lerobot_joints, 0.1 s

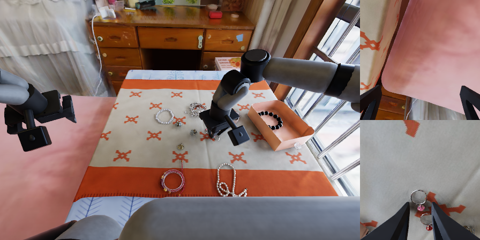R joints -59 41 -63 -105 -37 -61 -75, 403 -58 13, 0 -1 -100, -43 90 -1, 25. L joints 59 91 96 -111 14 -65 -99, 362 400 106, 23 10 -97, -43 90 -1, 89. Torso joints 455. Base. Camera 65 61 438, 69 -1 -73, -1 -100 0
{"right_j1.pos": -59.2, "right_j2.pos": 40.6, "right_j3.pos": -62.7, "right_j4.pos": -105.4, "right_j5.pos": -37.2, "right_j6.pos": -61.1, "right_j7.pos": -75.3, "right_grip.pos": 28, "left_j1.pos": 59.3, "left_j2.pos": 90.7, "left_j3.pos": 95.7, "left_j4.pos": -110.7, "left_j5.pos": 14.3, "left_j6.pos": -65.3, "left_j7.pos": -99.4, "left_grip.pos": 99, "t1.pos": 454.7, "forward.pos": 0.0, "left.pos": 0.0, "turn_left.pos": 0.0}

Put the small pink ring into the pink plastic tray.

{"right_j1.pos": -59.2, "right_j2.pos": 40.6, "right_j3.pos": -62.6, "right_j4.pos": -105.3, "right_j5.pos": -37.2, "right_j6.pos": -61.1, "right_j7.pos": -75.3, "right_grip.pos": 23, "left_j1.pos": 59.3, "left_j2.pos": 90.7, "left_j3.pos": 95.7, "left_j4.pos": -110.7, "left_j5.pos": 14.3, "left_j6.pos": -65.3, "left_j7.pos": -99.4, "left_grip.pos": 99, "t1.pos": 454.7, "forward.pos": 0.0, "left.pos": 0.0, "turn_left.pos": 0.0}
